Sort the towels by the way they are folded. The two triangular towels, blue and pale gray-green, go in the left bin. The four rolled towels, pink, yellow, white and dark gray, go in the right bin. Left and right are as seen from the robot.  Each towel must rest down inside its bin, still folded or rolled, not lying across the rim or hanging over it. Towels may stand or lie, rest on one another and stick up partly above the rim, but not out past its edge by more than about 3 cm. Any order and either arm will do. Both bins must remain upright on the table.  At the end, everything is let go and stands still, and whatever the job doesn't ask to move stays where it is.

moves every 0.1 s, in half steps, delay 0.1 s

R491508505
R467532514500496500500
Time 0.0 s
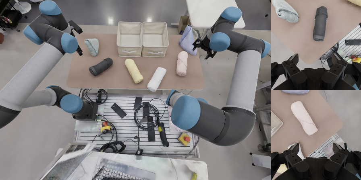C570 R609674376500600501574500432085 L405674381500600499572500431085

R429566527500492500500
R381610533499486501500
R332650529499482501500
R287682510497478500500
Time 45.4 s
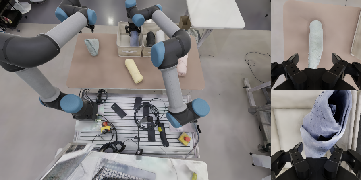C570 R500724465509600500600491497068 L405697444500600501600500508085

R499454501
R499446501
R499442501
R499436501
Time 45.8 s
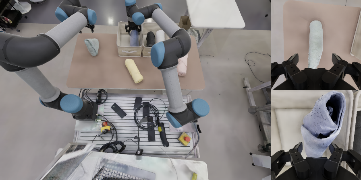C570 R500722465509600499600490497068 L405697444500600501600500508085

R499442501
R499442501501500501517
R499442501501500501517
R496446501501500501517
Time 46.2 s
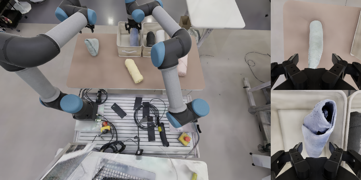C570 R500717465510600498599490497068 L405697444500600501600500508085

R493450501501500501517
R493458501503500500505
R493466501
R496474501
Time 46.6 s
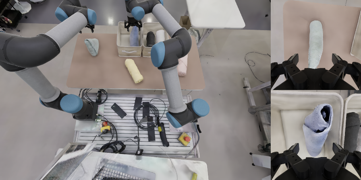C570 R500713465510600498600490497085 L405697444500600501600500508085

R497480500
R499484501
R499486501
R499486501
R500488500
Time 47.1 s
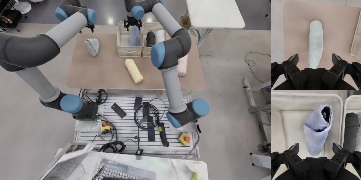C570 R499711465510600499599490497085 L405697444500600501600500508085

R500490500
R500494500
hold
hold
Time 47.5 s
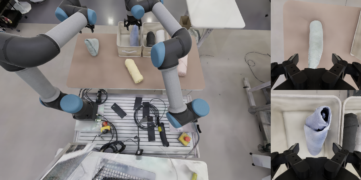C570 R499710465509600500600491497085 L405697444500600501600500508085

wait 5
R497502494
R493502477500496503500
R485500451500490503500
R475498417498484504500
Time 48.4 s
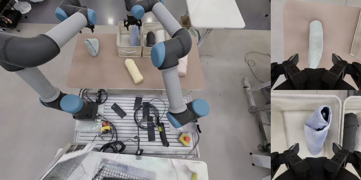C570 R499710464509600500600491497085 L405697444500600501600500508085

R470498381498476504500
R467500346500472506500
R469504312498466507500
R476510284498464507500
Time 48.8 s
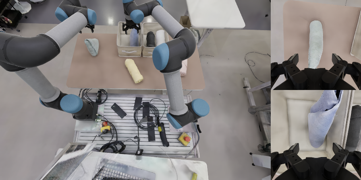C570 R495709451508600500600492506085 L405697444500600501600500508085

R486516260498460507500
R498524247498460507500
R511532240498460507500
R514526300498470507500
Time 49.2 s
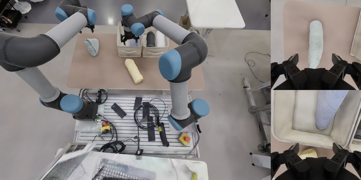C570 R493711424505600500598495522085 L405697444500600501600500508085

R524530307500470506500
R531532317500472506500
R533536323500474506500
R535534340498476504500
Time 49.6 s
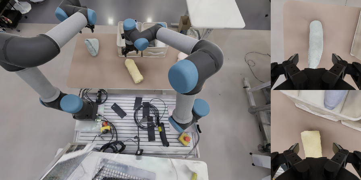C570 R495714400502600500594498534085 L405697444500600501600500508085

R530528375498482504500
R521520416500488503500
R514512450499492501500
R507508475
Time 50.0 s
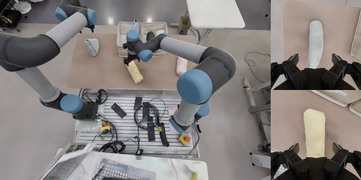C570 R499717384500600500591500541085 L405697444500600501600500508085

R503504486
R502504493
R502502496
hold
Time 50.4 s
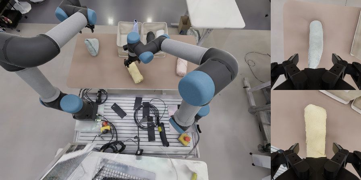C570 R500718382500600500590500543085 L405697444500600501600500508085

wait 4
R500512500
R500524500
R500536500500502500500
R501544499
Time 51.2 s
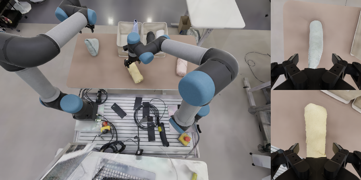C570 R500719381500600500590500543085 L405697444500600501600500508085

R501550499
R501552499
R501554499
R501552499
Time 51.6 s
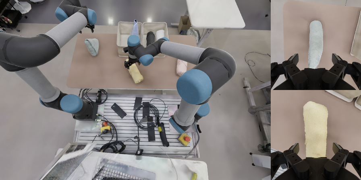C570 R500724381500600500590500543085 L405697444500600501600500508085

R501552499
R501552499
R501554499
R501554499
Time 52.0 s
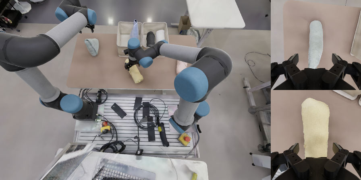C570 R500729381500600500590500543085 L405697444500600501600500508085

R501556499
R500556500
R500556500
R500552500
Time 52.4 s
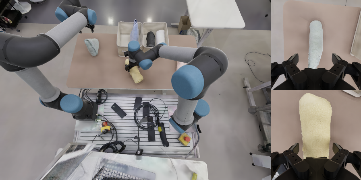C570 R500735381500600500590500543085 L405697444500600501600500508085

R501552499
R501552499
R501554499
R501552499
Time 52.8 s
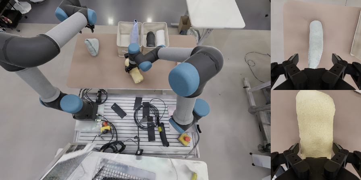C570 R500741381500600500590500543085 L405697444500600501600500508085

R501542499500502500460
R501530499500502500460
R501520499500502500460
R501512499
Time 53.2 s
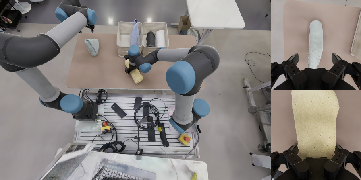C570 R500745381500600500591500542079 L405697444500600501600500508085

R501510499499502499460
R501508499499502499460
R503502497499500499460
R503496497499500499460
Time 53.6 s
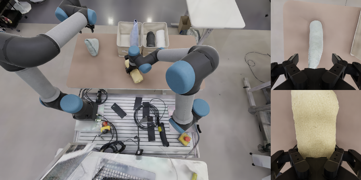C570 R500746382499600501591500542067 L405697444500600501600500508085

R503484497499500499460
R503474497
R501462499
R500454500
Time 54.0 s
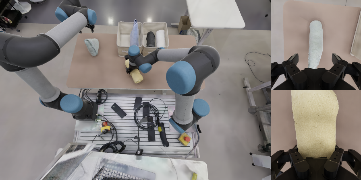C570 R500745381500600500591500542067 L405697444500600501600500508085

R499448501
R499446501
R498444504
R498448504
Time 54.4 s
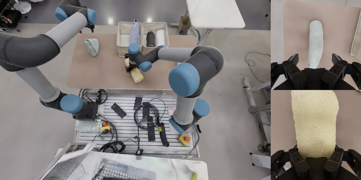C570 R500740381500600500591500542067 L405697444500600501600500508085

R498446504
R498446504
R498446504
R498444504
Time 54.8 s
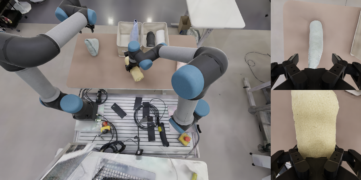C570 R500734381500600500591500542067 L405697444500600501600500508085

R500444503
R500442503
R500442503
R498446504
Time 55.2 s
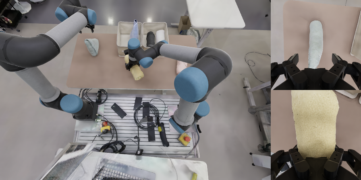C570 R500728381500600500591500542067 L405697444500600501600500508085

R498446504
R498446504
R500444503
R500444503
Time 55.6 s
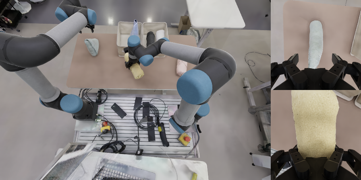C570 R500723381500600500591500542067 L405697444500600501600500508085

R500442503
R500442503
R500442503
R500446503
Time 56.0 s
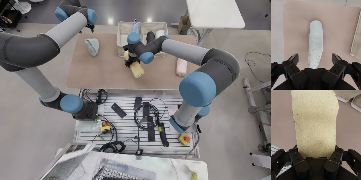C570 R500717381500600500591500542067 L405697444500600501600500508085

R500446503
R500446503
R498456504
R498468504
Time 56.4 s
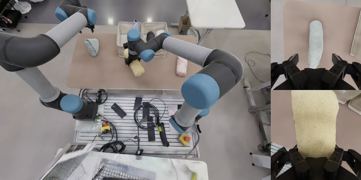C570 R500711381500600500591500542067 L405697444500600501600500508085

R500478503
R500486503
R499488501
R499490501
